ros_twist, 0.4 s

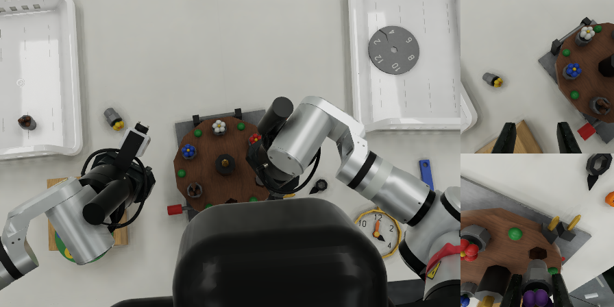R 284 -69 113, -12 20 -97, -85 -52 0, 30. L 310 184 166, 45 -23 -86, -52 -85 -5, 41. Camera 134 10 1181, 18 -1 -98, -7 -100 0

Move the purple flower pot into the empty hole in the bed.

right_twist: {linear: {x: 0.000, y: 0.001, z: 0.000}, angular: {x: 0.00, y: 0.00, z: 0.01}}
right_gripper: {position: 0.000}
left_twist: {linear: {x: -0.087, y: -0.161, z: -0.044}, angular: {x: -0.19, y: -0.14, z: -0.31}}
left_gripper: {position: 0.042}
